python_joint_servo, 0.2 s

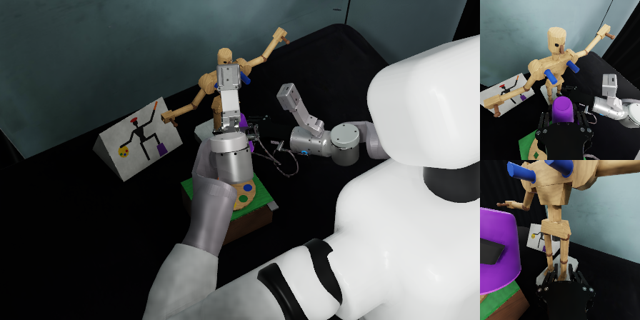R joints 41 29 -76 -70 53 -16 -6, 564 7 76, 75 62 -22, 64 -77 2, 26. L joints -31 33 43 -116 -73 50 39, 481 55 181, 68 -39 -62, -42 -90 11, 53. Camera -246 435 1118, 55 -29 -79, -46 -89 1
right.servo_j([0.715, 0.509, -1.320, -1.218, 0.926, -0.281, -0.105])
right.gripper.move(0.026)
left.servo_j([-0.536, 0.568, 0.744, -2.031, -1.269, 0.874, 0.679])
left.gripper.move(0.053)

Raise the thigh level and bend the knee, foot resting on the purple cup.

right.servo_j([0.724, 0.485, -1.318, -1.187, 0.931, -0.281, -0.096])
left.gripper.move(0.042)
